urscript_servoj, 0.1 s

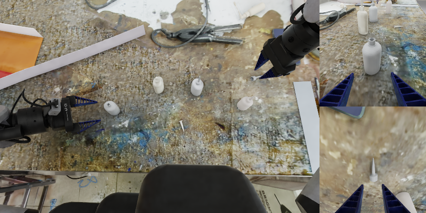R joints -94 -61 75 -46 -113 95 -13, 463 -293 47, -6 18 -98, -93 -37 -1, 34. L joints -57 103 -91 -91 12 -67 40, 325 277 47, 25 -91 -31, -96 -27 0, 67. Camera 150 4 725, 27 7 -96, 2 -100 -7
servoj([-1.6443, -1.0655, 1.3119, -0.7989, -1.9752, 1.6607, -0.2258]) # right
rq_move(170) # right
servoj([-0.9970, 1.7993, -1.5807, -1.5859, 0.2172, -1.1771, 0.7029]) # left
rq_move(90) # left

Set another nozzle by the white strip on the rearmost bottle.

servoj([-1.6002, -1.0739, 1.3150, -0.8612, -1.9765, 1.6061, -0.1975]) # right
rq_move(167) # right
servoj([-1.0125, 1.7704, -1.5706, -1.6575, 0.2210, -1.0806, 0.7041]) # left
rq_move(88) # left
